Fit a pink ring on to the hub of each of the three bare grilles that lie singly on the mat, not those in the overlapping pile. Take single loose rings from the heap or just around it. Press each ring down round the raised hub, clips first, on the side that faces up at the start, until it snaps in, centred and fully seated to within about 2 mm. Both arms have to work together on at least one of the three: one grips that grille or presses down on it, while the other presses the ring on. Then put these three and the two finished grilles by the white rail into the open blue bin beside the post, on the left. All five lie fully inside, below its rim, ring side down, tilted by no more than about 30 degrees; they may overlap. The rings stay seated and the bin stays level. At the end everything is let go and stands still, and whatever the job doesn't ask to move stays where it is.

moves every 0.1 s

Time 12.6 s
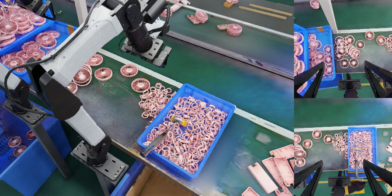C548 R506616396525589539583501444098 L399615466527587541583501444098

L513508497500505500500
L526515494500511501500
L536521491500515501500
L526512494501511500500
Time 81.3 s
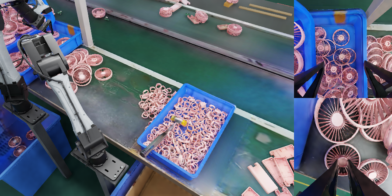C548 R389689447501597523600500495025 L372657504522591535586498450097

R500522501
R500525500
R500525500
R500525501
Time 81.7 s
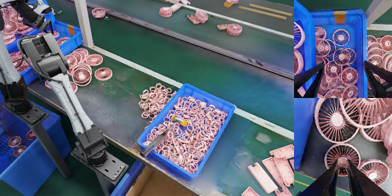C548 R389689447501597524600500495025 L372657504522591535586498450097

R500500500500500500490
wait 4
R499500497
R498499494
R496496491
R495493489
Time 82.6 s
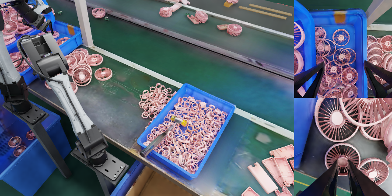C548 R389689446501597524600500494025 L372657504522591535586498450097

R493484492501500501490
R496485495
R499489497
R500494499
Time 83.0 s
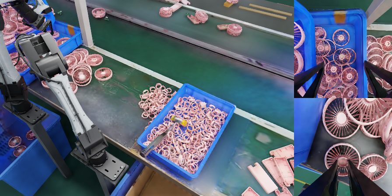C548 R387685445499597525600502494025 L372657504522591535586498450097

R501498498
R501499498
hold
hold
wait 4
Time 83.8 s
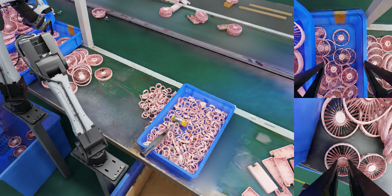C548 R388685444500597524600501494025 L372657504522591535586498450097

hold
R499498500
R498498501
R498499501
R498498501
R498498502
R499498502
R499498502
R499498502
R499498502
R499498502
R499498502
R499498502
R499498502
R502496502
R508492503
R511491504
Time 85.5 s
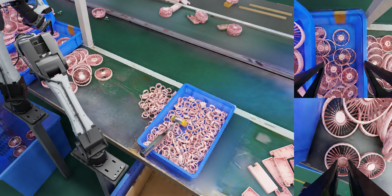C548 R388685444500597524600501494025 L372657504522591535586498450097

R509493502
R509500500
R508506498497499498490
R508508497497499497490
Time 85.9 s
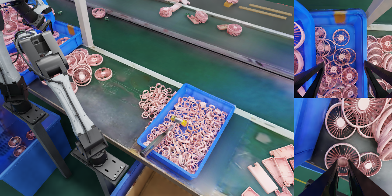C548 R388681445499596527600503494025 L372657504522591535586498450097

R507508498497499498490
R507508499497499498490
R506508499497499498490
R506508499498499498490
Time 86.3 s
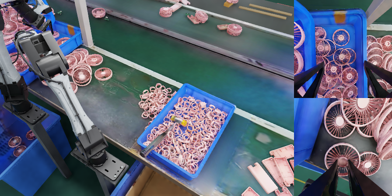C548 R388681444499597526600502494025 L372657504522591535586498450097

R506507500
R505507500
R505507500
R505507500
R505507500
R505507500
R505507500
R505507500
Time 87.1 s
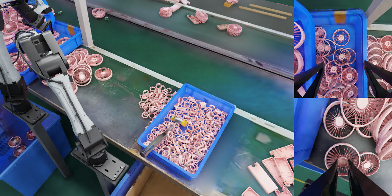C548 R389681445500597526600502495025 L372657504522591535586498450097

R504507499
R502507499
R502507498
R502507498
R502507498
R502507498
R502507498
R502507498
R502507498
R502507498
R507495498
R512485499
R517471498502502507490 L513498493502496494500
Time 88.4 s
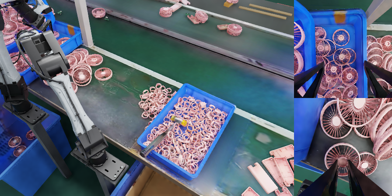C548 R391681445501597525600501495025 L372657504522591535586498450097

R518458497506504515490 L526496486504492487500
R517449496510505522490 L537493480506489481500
R510448501513506526490 L543487483509488477500
R508459505514507527490 L543485487510487475500
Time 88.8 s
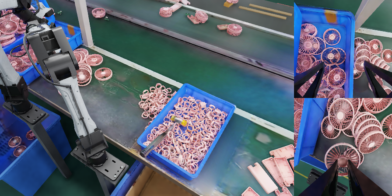C548 R401667442488594533598517489025 L382657495531586540590487458097

R510471507512509527490 L543486490509487473500
R514480509511511527490 L543487491507488472500
R516482511511512528490 L542486491505490471500
R517481513512513528490 L541484491504491470500
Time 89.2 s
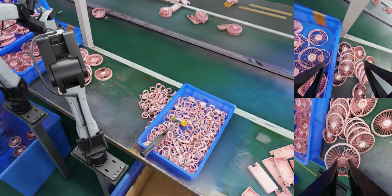C548 R412664442474587542590537478025 L395656489546575548588467467097

R517479514512513528490 L541483491503492470500
R517478515513513529490 L541483490502494470500
R518477515514512529490 L542483489501496469500
R520477514515511528490 L541482489499498469500
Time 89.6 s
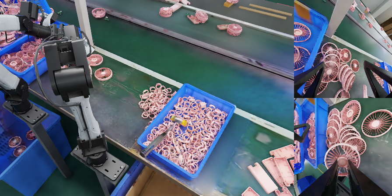C548 R423663443465576554575558468025 L406655482561561551579445472097

R520475515517510528490 L541482488497500470500
R521474515519509528490 L540480488497502470500
R522472515520508527490 L540480487496503470500
R523470514522506527490 L539482486495505471500
